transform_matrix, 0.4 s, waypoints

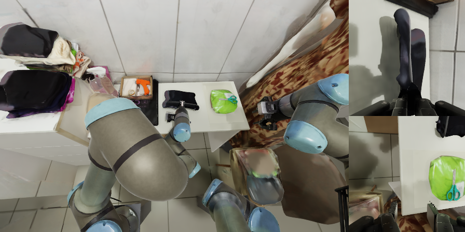R 399 -361 263, 26 0 -96, 96 -4 26, 46. L 600 -51 65, 83 -11 -55, 54 -7 84, 10. Camera 144 48 798, 46 -6 -89, -6 -100 3
right matrix: 0.037 0.964 0.262 0.399 0.999 -0.040 0.004 -0.361 0.014 0.262 -0.965 0.263; gripper: 0.046
left matrix: 0.124 0.542 0.831 0.600 0.992 -0.065 -0.106 -0.051 -0.003 0.838 -0.546 0.065; gripper: 0.010

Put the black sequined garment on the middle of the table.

right matrix: 0.038 0.964 0.263 0.399 0.999 -0.041 0.004 -0.361 0.015 0.262 -0.965 0.263
left matrix: 0.124 0.520 0.845 0.581 0.992 -0.063 -0.107 -0.051 -0.002 0.852 -0.524 0.045; gripper: 0.000
